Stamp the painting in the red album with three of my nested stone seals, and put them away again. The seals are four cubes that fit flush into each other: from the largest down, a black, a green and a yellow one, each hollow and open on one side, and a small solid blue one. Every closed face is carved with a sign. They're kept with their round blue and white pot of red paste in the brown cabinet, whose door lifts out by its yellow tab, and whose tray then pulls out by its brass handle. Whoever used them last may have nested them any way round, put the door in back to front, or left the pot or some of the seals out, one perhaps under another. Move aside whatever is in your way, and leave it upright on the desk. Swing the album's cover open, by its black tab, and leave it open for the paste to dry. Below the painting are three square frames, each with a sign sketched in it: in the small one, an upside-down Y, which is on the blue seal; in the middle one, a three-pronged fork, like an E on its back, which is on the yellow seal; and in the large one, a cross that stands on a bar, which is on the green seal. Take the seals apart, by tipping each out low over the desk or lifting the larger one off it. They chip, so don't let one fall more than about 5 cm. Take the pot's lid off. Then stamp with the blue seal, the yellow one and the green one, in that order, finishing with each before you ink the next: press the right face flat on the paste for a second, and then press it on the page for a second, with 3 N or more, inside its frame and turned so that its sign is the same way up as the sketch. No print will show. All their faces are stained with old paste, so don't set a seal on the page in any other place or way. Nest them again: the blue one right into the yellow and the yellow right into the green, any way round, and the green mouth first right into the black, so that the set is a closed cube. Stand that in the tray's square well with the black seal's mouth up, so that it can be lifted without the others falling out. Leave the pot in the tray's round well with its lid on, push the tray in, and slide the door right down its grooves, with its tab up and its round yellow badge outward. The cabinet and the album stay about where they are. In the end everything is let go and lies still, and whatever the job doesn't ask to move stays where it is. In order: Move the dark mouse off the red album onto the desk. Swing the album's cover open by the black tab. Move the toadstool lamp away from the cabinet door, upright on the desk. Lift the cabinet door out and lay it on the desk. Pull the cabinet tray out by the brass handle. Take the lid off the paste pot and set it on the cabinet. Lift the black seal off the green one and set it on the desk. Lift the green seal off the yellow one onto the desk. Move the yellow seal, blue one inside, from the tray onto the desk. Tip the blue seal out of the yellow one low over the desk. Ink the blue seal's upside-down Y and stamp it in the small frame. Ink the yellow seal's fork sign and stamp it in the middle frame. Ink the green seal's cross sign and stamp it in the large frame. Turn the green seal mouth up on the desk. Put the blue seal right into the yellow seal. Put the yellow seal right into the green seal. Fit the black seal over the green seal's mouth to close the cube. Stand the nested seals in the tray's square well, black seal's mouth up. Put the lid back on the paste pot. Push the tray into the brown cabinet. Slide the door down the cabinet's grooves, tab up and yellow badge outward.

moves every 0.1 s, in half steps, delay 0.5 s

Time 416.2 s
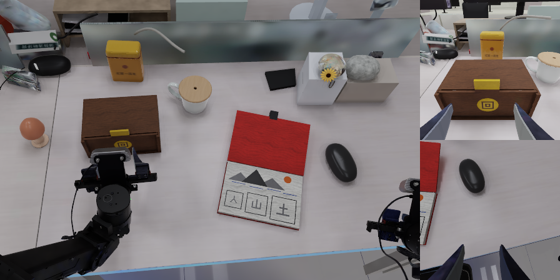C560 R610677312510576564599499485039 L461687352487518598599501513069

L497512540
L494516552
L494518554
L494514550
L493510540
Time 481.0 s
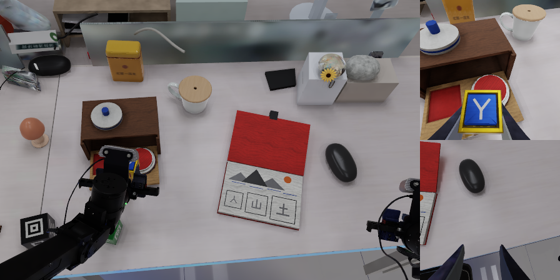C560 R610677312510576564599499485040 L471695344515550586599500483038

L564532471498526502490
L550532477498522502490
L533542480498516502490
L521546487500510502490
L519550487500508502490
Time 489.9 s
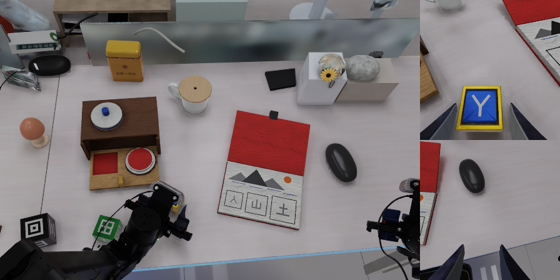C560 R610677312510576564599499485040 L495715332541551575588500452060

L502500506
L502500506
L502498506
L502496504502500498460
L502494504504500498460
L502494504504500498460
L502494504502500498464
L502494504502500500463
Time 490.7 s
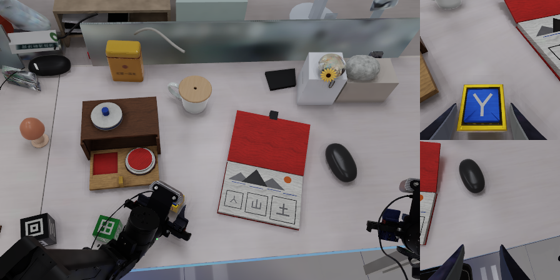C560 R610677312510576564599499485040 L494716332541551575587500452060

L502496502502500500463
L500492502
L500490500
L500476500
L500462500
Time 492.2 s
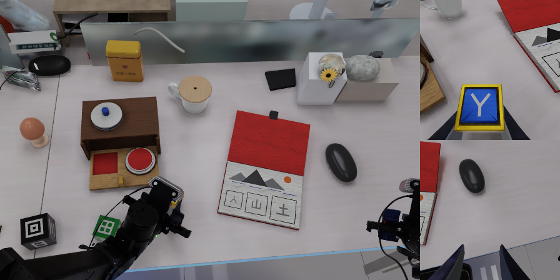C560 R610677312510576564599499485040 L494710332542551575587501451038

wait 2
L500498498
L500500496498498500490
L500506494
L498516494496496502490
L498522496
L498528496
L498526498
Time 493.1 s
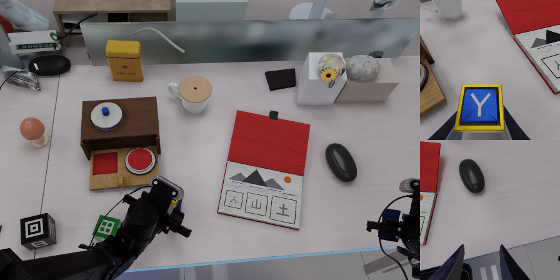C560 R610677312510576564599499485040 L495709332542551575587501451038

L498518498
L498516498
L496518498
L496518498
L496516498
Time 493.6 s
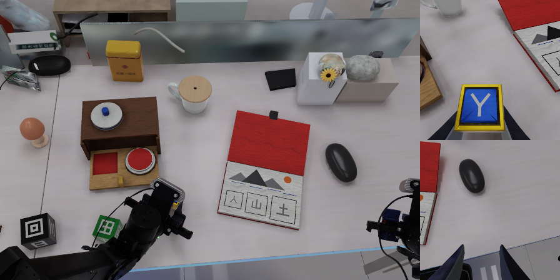C560 R610677312510576564599499485040 L495712332541552575588501452038

L496514498
L496512498
L496510498
L496508498498498500523
L496510498498498500523
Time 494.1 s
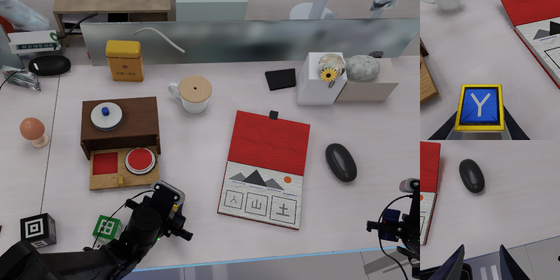C560 R610677312510576564599499485040 L495714332541552575588501452038

L496508498498500500520
L496512496
L496510496
L498508496
L500506496
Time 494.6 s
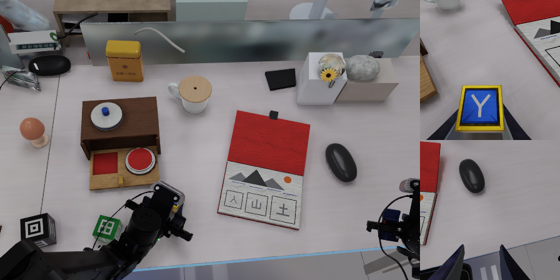C560 R610677312510576564599499485040 L495714332541550576588500452057

L500504498
hold
hold
hold
hold
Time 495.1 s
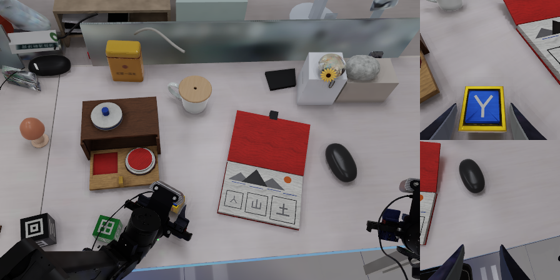C560 R610677312510576564599499485040 L494715332540551576588501453060

L500498502
L502496502502500500500
L502498504
L504496506504502498500
L504496506
L504494506
L502494504504500498460
L504494502504500500460
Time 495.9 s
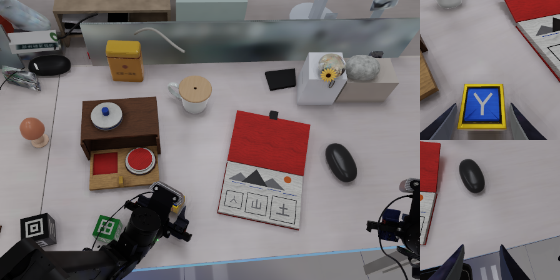C560 R610677312510576564599499485040 L494716331540552575588500452060

L504494502502500500460
L502496502502500500463
L502496502502500500463
L502496502502500500463
L500494500
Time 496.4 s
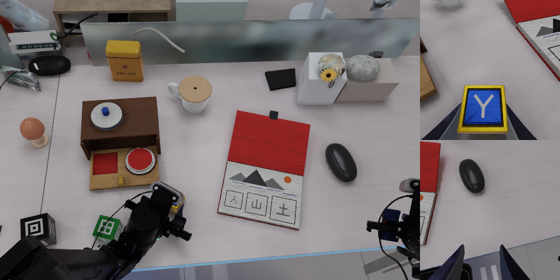C560 R610677312510576564599499485040 L495716332542551575588500452038

L500492500
L500478500
L500462500
L502458502
L502462504
L500478502
L502486502
L502490504
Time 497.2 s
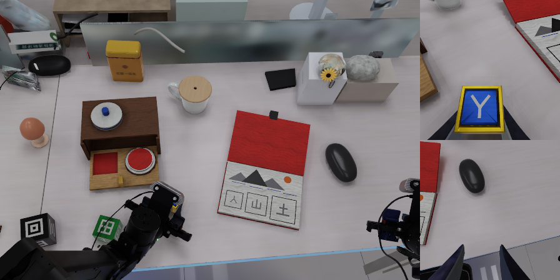C560 R610677312510576564599499485040 L494714332541552575588501452038

L502488504
L502488504
L502488504
L502490504
L502494504
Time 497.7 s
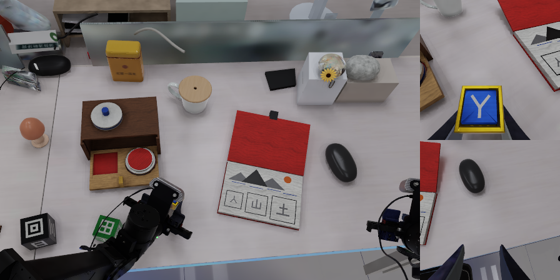C560 R610677312510576564599499485040 L495710331541552575587501451038

L500496502
hold
hold
hold
hold
hold
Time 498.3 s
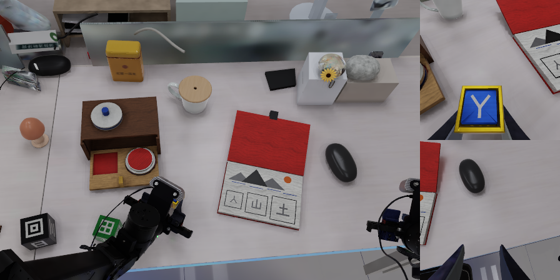C560 R610677312510576564599499485040 L495709332541551576588501452038

L500502498
L500506498
L500512498498498500490
L500522496
L500528496
L500526496
L500518498
L500518496
L498520496
L498520496
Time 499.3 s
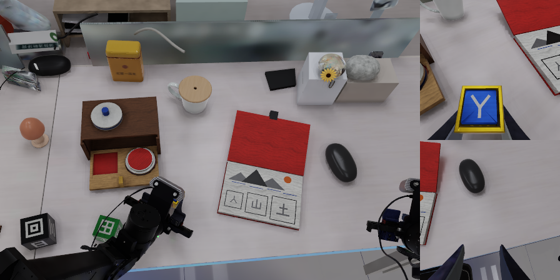C560 R610677312510576564599499485040 L495711332541550576588501452038

L498516496
L498514496
L498514496
L498512496
L498508496498500502523
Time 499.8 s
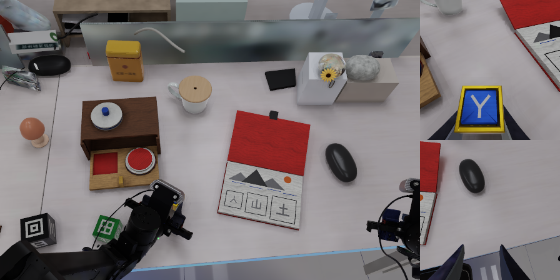C560 R610677312510576564599499485040 L495713332541550576588501452038

L498508496498500502523
L498510496496500502520
L498512494
L498512494
L500510496
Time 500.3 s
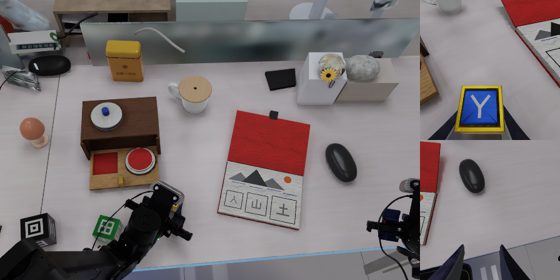C560 R610677312510576564599499485040 L495714332541550576588501452039

L500506496
L500504498
hold
hold
hold
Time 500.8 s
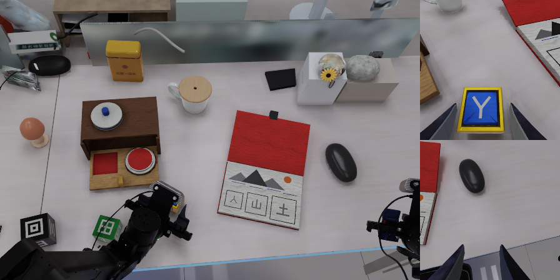C560 R610677312510576564599499485040 L495715332541551576588501453060

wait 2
L500500502502502498500
L500500504
L500498504
L500498504
L500498504
L502498502502502500460
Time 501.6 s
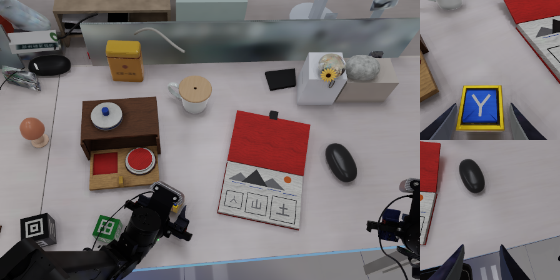C560 R610677312510576564599499485040 L495715332541551576588501452060

L500498502502502500460
L500498502502500500460
L500498502502500500463
L500498502502500500463
L500498502502500500463
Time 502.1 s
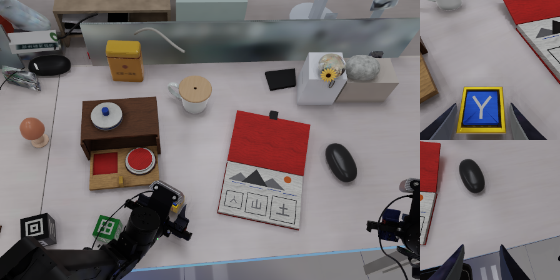C560 R610677312510576564599499485040 L495715332541551575588500452053

L498496500
L498494498
L498478500
L498464500
L502460502
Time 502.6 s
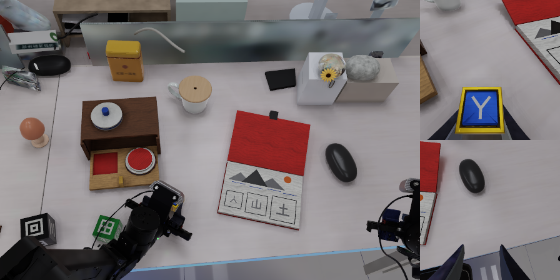C560 R610677312510576564599499485040 L495715332542551575587500451038

L504464504
L502478502
L502486502
L502490502
L502488504
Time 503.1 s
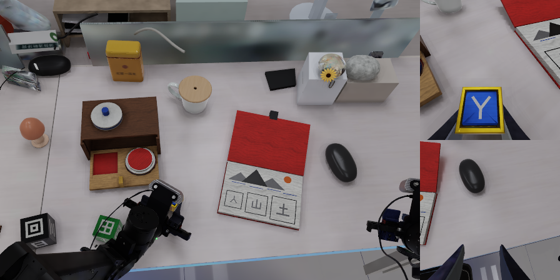C560 R610677312510576564599499485040 L494711332542551575587500451038

L504488504
L504488504
L502490502
L502494502
hold
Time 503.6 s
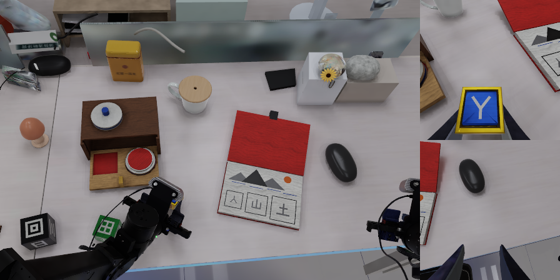C560 R610677312510576564599499485040 L494710332541552575587500451038

hold
hold
hold
L500500498
L500502498
L500506498498498502490
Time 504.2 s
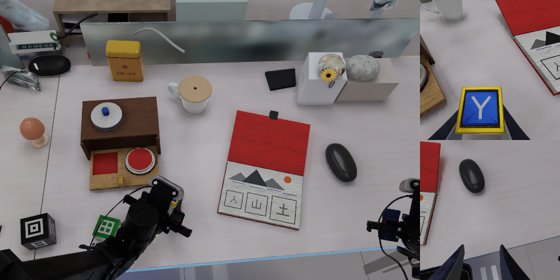C560 R610677312510576564599499485040 L495709332542550576587500451038

L500512498
L500520498
L500524498
L500520498
L500514498
L498514498
L498518498
L498516498
L498512498
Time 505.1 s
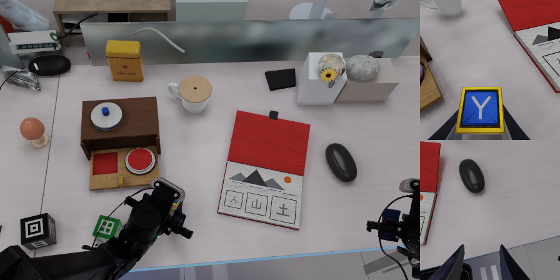C560 R610677312510576564599499485040 L495712332541551576588501452038

L498510498
L496510498
L496508498
L498506498498498498523
L498506498498498498523
